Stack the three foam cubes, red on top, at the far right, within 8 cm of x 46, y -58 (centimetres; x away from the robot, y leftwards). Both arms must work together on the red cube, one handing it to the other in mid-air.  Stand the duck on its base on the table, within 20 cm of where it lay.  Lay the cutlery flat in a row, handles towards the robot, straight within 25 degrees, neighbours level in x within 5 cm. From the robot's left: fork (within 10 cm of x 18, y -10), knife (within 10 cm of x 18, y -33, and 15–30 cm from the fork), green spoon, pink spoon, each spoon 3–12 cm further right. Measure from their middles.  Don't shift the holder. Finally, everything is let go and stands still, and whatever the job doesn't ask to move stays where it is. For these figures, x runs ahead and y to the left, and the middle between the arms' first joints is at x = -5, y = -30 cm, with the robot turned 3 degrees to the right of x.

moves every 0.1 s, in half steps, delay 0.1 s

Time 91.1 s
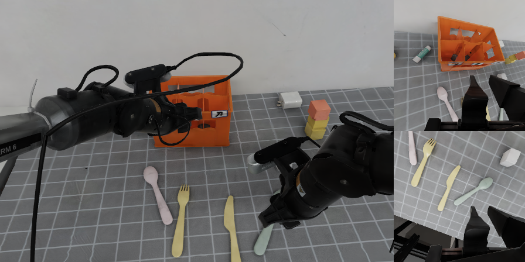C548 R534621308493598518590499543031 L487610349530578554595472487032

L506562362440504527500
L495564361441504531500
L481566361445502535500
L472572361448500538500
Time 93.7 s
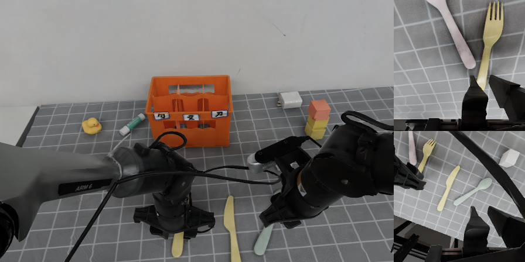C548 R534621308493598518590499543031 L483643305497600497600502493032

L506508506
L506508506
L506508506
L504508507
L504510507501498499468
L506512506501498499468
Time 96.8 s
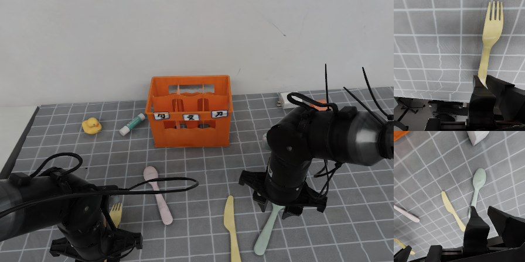C548 R530630313501600502590500457031 L453638291498600496600503508019

R499506493494510497500 L501522507
R499504493496506498500 L501508504
R497504494496504498500 L501502501501502499514
R497504494496502498500 L500500500501500499513
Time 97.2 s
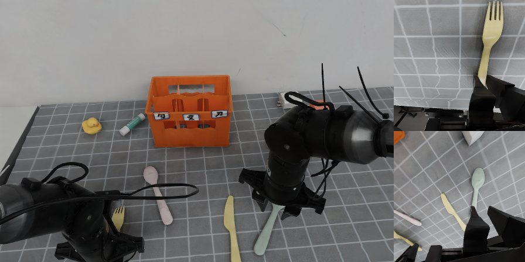C548 R530630313502600501588499452031 L453642292498600498600502507021

R499504496 L500500500501500499508
R499502496
hold
hold
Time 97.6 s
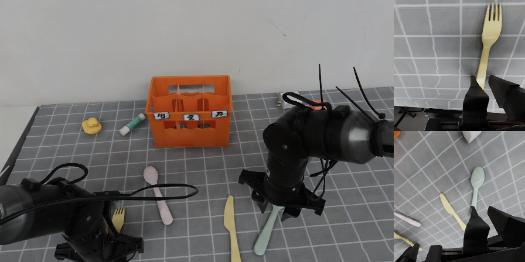C548 R530630312502600500587498451031 L453642292498600498600502507031

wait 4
R501524499 L501474501
R501546499 L503448503
R503562497 L503414494500500500514
R503566500 L505392485499500501514
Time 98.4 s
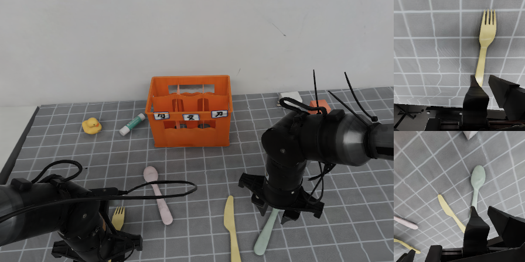C548 R531634311503600499587497451031 L453638292499600500600501507034

R503556500 L505400473497500500525
R501546501 L506414466497500500519
R500528500 L506438469497498500518
R501516501 L506454475497498500509
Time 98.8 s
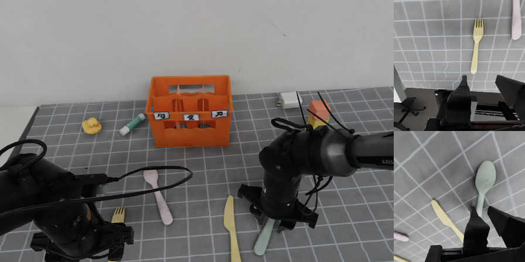C548 R531642311503600499587497451031 L453623289498600500600502506063

R503510500 L506472486
R503510500 L507482493
R501510499 L509488497
R503510500 L508490500
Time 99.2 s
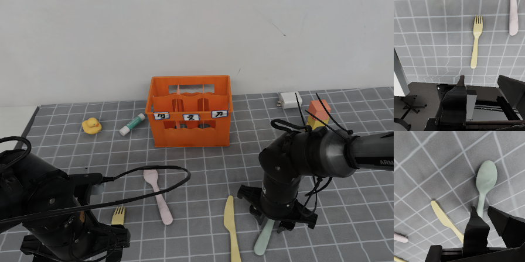C548 R531643311503600499587497451031 L452620287497600499600503506069

R503510500500498500469 L508490500
R503512500500498500469 L508490500
R504512496499498499484 L506494500
R506510494499498499487 L503496500
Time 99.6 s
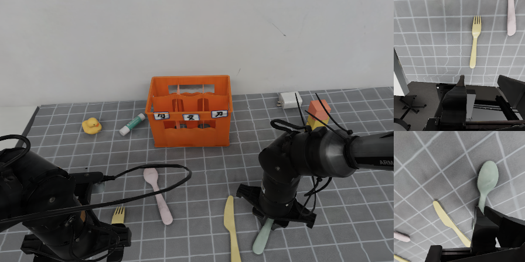C548 R530643312501600500587499451014 L453619287498600499600502507069

R506510494499498499487
R506510494499500499487
R506510494
R506510494
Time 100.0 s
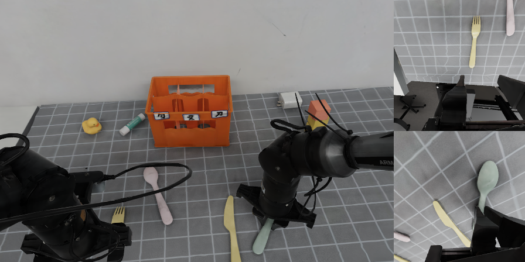C548 R530643312501600500587499451014 L453618287498600499600502507069

R506510494
R506510494
R506510494
R506510494
R506510494
R506510494
R506510494
R506484494499498499504
R504458493499496499500
R498440480499468499500
R488424473500438500500
R478442468503416503500
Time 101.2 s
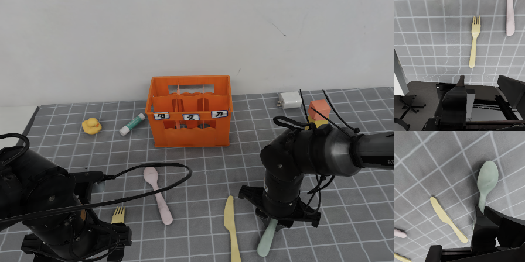C548 R531639310503600498591496458014 L453618287498600499600502507069

R474466467503406503500
R481504477503430503500
R490534487503454503500
R494538500504478504500
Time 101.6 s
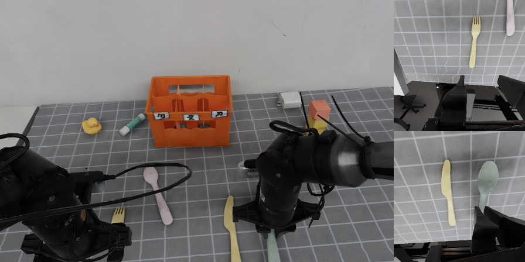C548 R528637304503600497600497500014 L453618287498600499600502507069

R494534506506490503500
R494516508506494503500
R494502508506496503500
R496496507504498502517
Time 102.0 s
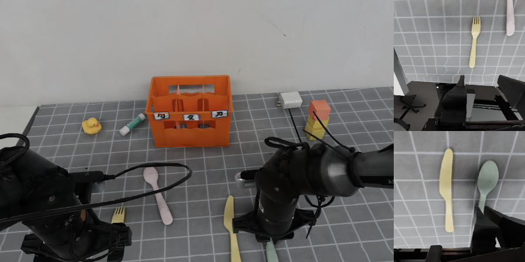C548 R528642304503600498600497506014 L453618287498600499600502507069

R497496506504498502517
R497494506501498501511
R497494506
R497494506
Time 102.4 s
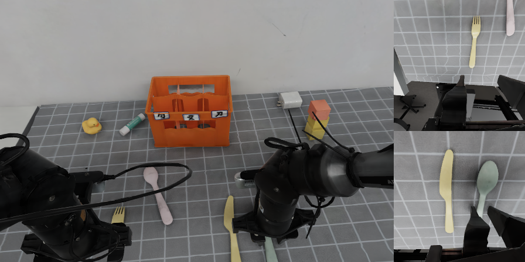C548 R528643304503600498600497506030 L453618287498600499600502507069

R496494504
R496496504
R497496503
R497496503
R497496503
R497496503
hold
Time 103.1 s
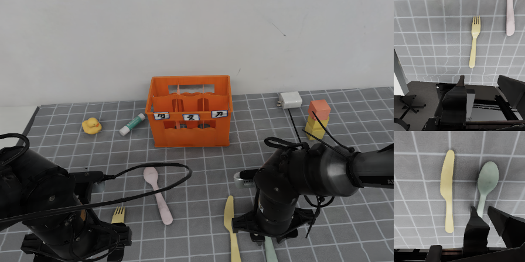C548 R528643304503600498600498507031 L453618287498600499600502507069

hold
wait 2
R500474500 L481496515507502499500
R499448499 L464492532513506496500
R474428516504496502500 L432488551523510498500
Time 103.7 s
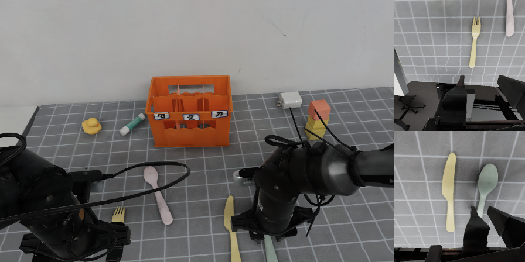C548 R527640305502600499600498507031 L452618288499600500600501507069

R451420530506490500500 L412486559531514501500
R418442548510484502500 L414490549530514505500
R400468557513478499500 L424494534524512508500
R387496558514476498500 L453500517513508507500
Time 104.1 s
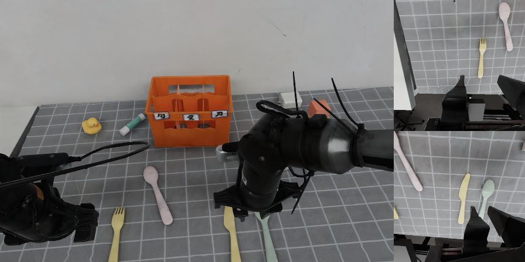C548 R517628312498600505599502512031 L440615296501599515600498503069

R384508555514474498500 L473504506506506506500
R380510548514474498500 L487506501
R377510542517474498500 L490508498
R380514534518476499500 L493508498
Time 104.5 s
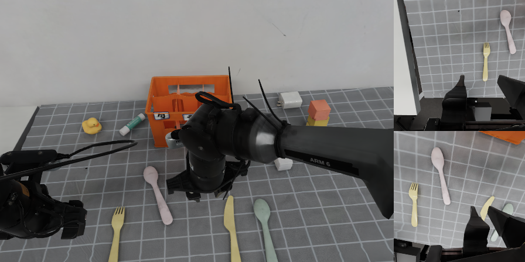C548 R495628322494599514597502526031 L437614298500598518600500500069

R382516527518478499500 L493506498
R405518516516482499500 L494504500
R428518508511486497500 L496504498
R465514503507492496500 L497502500
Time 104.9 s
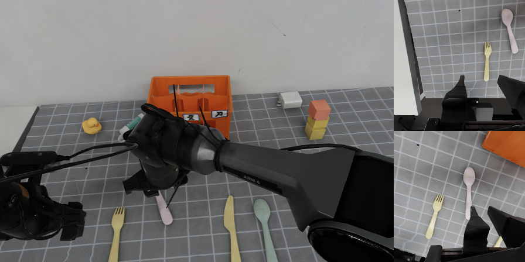C548 R475630326490597522593501538031 L436615298499598519600501500069

R489512503503496494500
R504510502
R507508502
R507508502
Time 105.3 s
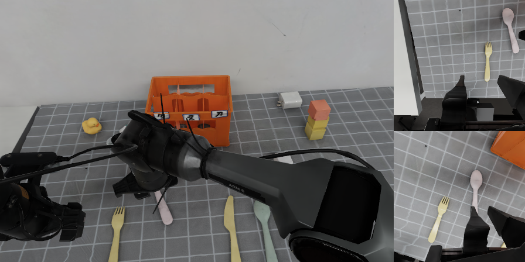C548 R472630326490597524592500540031 L436615297499598519600501499069

R506508500
R504508502
R503506500
hold
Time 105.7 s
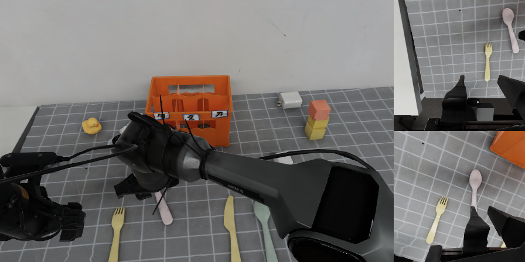C548 R472631327492597524592498540031 L436615297499598519600501499069

hold
hold
R497520503
R497542506
R494558508
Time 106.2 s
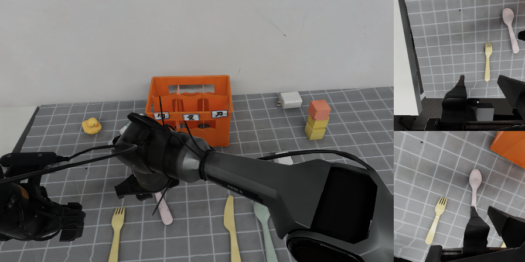C548 R472633327492597524591498540031 L436615297499598519600501499069

R494564511
R497556511
R498546510
R498528507
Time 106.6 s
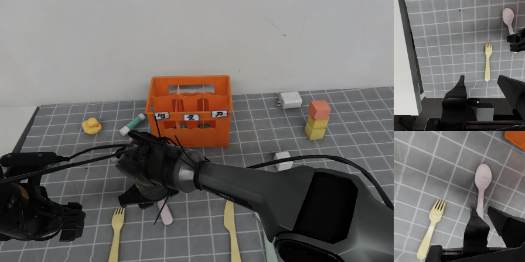C548 R471642327492597523591497542031 L436615297499598519600501499069

R500514506
R503514503
R504514504
R506514503
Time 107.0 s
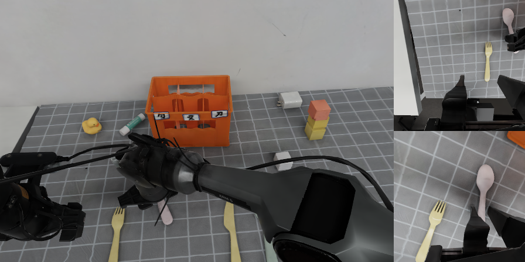C548 R471642327491597524591498542031 L436615297499598519600501499069

R506514503
R506516503500504500469
R504516502500502500469
R508514500499502499484
R510514499499500496487
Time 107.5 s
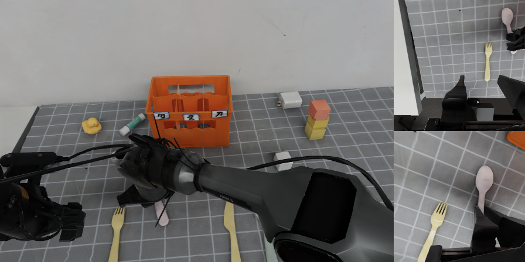C548 R470642328489596525591500541014 L436615297499598519600501499069

R510514499499500496487
R510514499499500496487
R510512499
R510512499
R510512499
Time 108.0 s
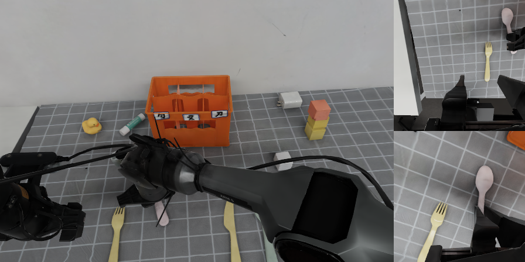C548 R470642328489596525591500541014 L436615297499598519600501499069

R508512500
R508512500
R508512500
R510512499
R508512500
R508512500
R508512500
R511482500499502496504
R511452500
R551426507499510496500
R587404513501516499500
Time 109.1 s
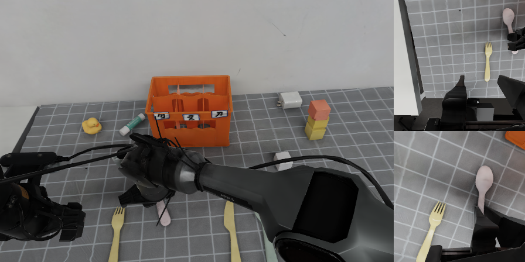C548 R472642328492597524592497540014 L436615297499598519600501499069

R619404511506520503500
R630414509510522507500
R632436493510522510500
R633450481510520510500
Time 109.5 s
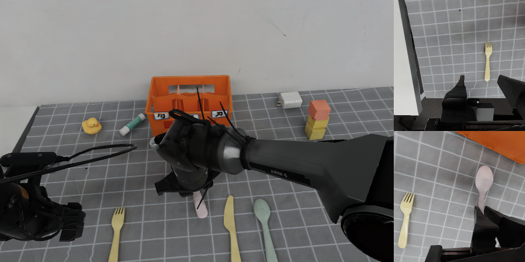C548 R495633328500597524595493529014 L436615297499598519600501499069

R628462466508518512500
R624468459508518512500
R620476449508516514500
R616484442507516513500
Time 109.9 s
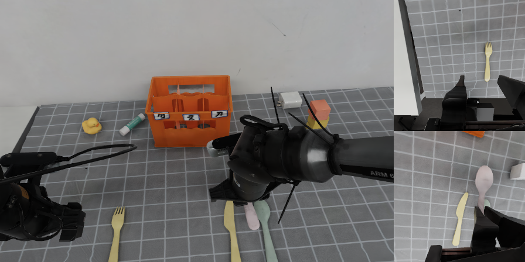C548 R521632320503597524598492518014 L436615297499598519600501499069

R606494438507514513500
R598502437507514513500
R565522455508510512500
R533538477508506512500
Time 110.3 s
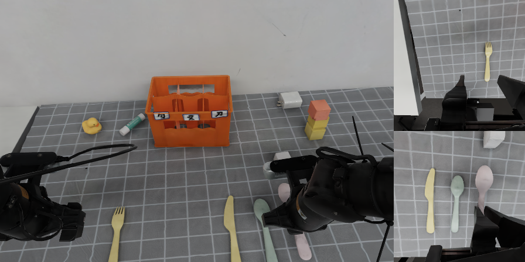C548 R543635307504597523599494509014 L436615297499598519600501499069

R501534499508502512500
R486526511508500512500
R480510514508500509500
R481498512507500507500
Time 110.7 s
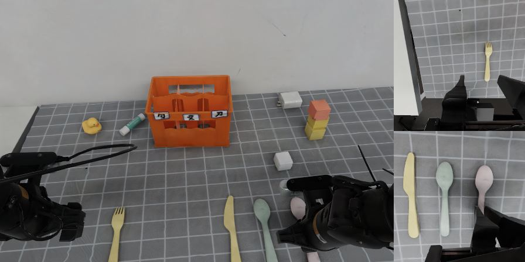C548 R547642304502597524600496507014 L436615297499598519600501499069

R483490511506498506517
R484490507504498504517
R484490507504498504511
R500500500500500500500
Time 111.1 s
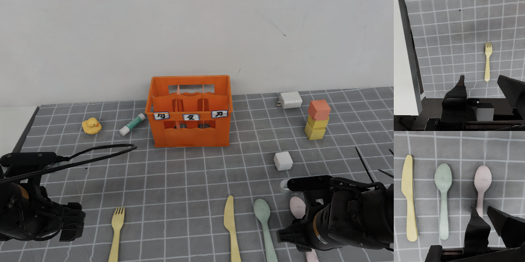C548 R547642305502597526600496506029 L436615297499598519600501499069

R500500500
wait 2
R496474501
R494448503
R493410496501500501513
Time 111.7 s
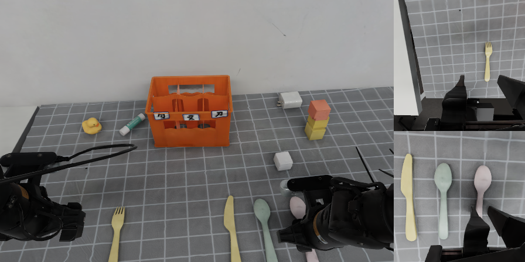C548 R548642304503597525600495507030 L436615297499598519600501499069

R485374495504500504513
R483376485506500506525
R484394474503498506519
R486422474503498506518
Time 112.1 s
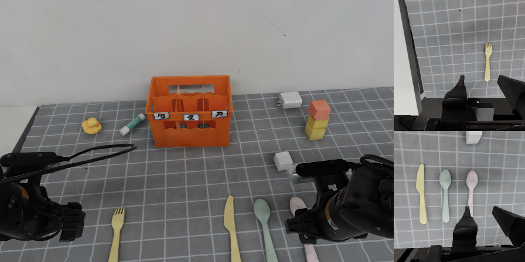C548 R549627303505597525600493505056 L436615297499598519600501499069

R486438480503498506510
R485454490504498507505
R483466497503498509500
R482472501503498509500
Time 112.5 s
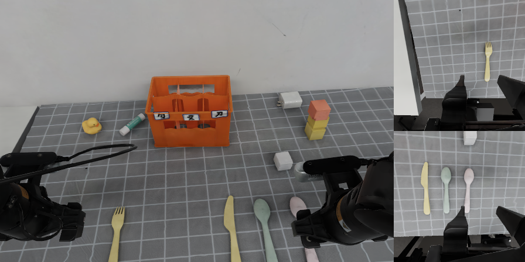C548 R549621299506597524600492505070 L436615297499598519600501499069

R482474504503498509500
R480474505505498509500
R480476505505498509500
R486480502504500507500
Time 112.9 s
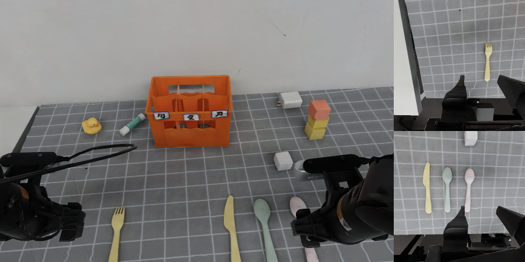C548 R548620299505597524600494506070 L436615297499598519600501499069

R491488503
R497494500
hold
hold
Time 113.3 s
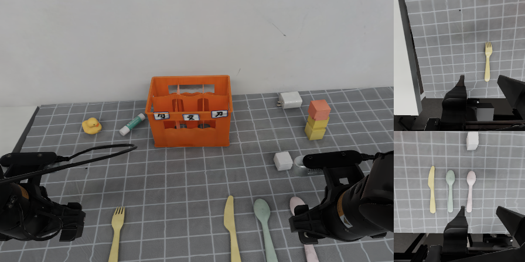C548 R547618300502597526600496505070 L436615297499598519600501499069

hold
hold
hold
hold
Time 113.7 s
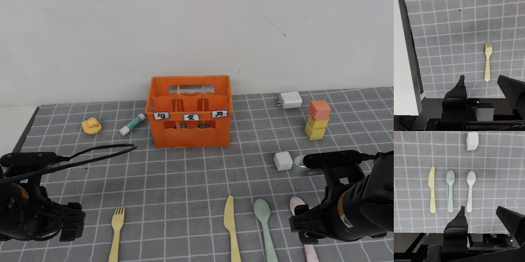C548 R547618300502597526600496505070 L436615297499598519600501499069

hold
hold
hold
hold
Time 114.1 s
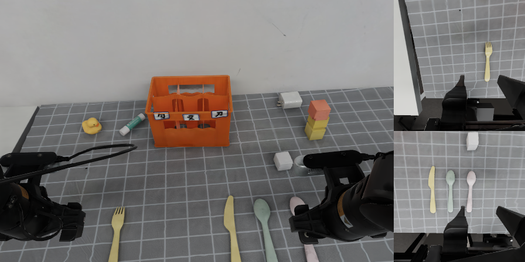C548 R547618300502597526600496505070 L436615297499598519600501499069

hold
hold
hold
hold
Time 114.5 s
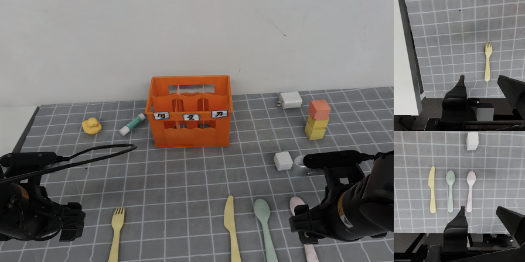C548 R547618300502597526600496505070 L436615297499598519600501499069

done
